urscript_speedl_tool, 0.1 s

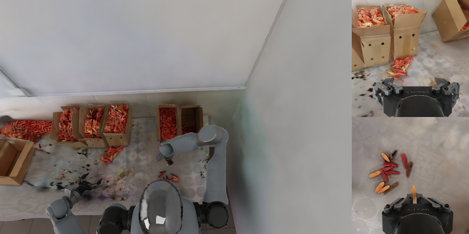R -45 1362 476, -1 100 2, -48 -2 88, 9. L -526 1254 357, 27 57 78, 95 0 -33, 102. Camera 1446, 0 83 55, 100 -1 0

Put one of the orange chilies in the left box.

speedl(in_tool([0.003, 0.019, -0.036, -0.06, 0.00, -0.01]), a=5) # right
rq_move(241) # right
speedl(in_tool([0.000, 0.000, 0.000, 0.00, 0.00, 0.00]), a=5) # left
rq_move(0) # left
